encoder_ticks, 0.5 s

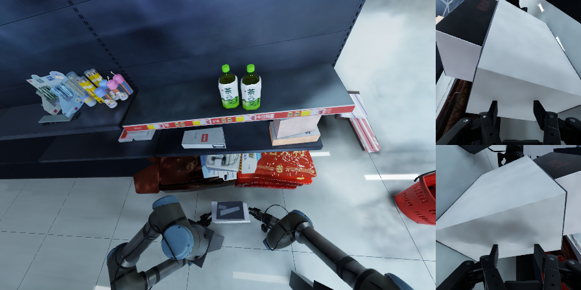R joints -35 -227 -45 77 118 -81, 305 121 114, 8 97 -21, 30 18 94, 61. L joints 56 -205 -101 -38 83 248, 156 400 114, 85 -45 -27, -38 -18 -90, 60. Camera 121 39 1493, 42 35 -84, 38 -90 -19
1651,-537,1533,2929,3391,1124,61,2686,-289,901,1613,2988,4873,60

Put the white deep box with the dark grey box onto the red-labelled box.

1662,-538,1533,2931,3380,1127,60,2697,-295,896,1624,2999,4876,60
